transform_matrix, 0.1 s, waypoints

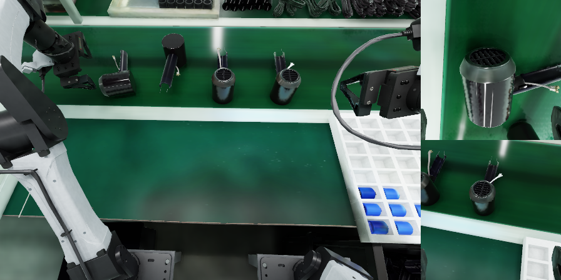R 322 -269 282, 77 17 -61, 21 -98 0, 98. L 489 373 130, 29 -10 -95, 94 24 26, 97. Camera 55 5 571, 45 3 -89, 3 -100 -1
right matrix: 0.600 0.212 0.771 0.322 0.130 -0.977 0.168 -0.269 0.789 -0.001 -0.614 0.282; gripper: 0.098
left matrix: -0.207 0.935 0.288 0.489 0.965 0.243 -0.097 0.373 -0.160 0.258 -0.953 0.130; gripper: 0.097

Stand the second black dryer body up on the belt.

right matrix: 0.603 0.209 0.769 0.323 0.129 -0.978 0.165 -0.269 0.787 -0.001 -0.617 0.282
left matrix: -0.210 0.935 0.285 0.499 0.963 0.248 -0.105 0.373 -0.169 0.252 -0.953 0.101; gripper: 0.098
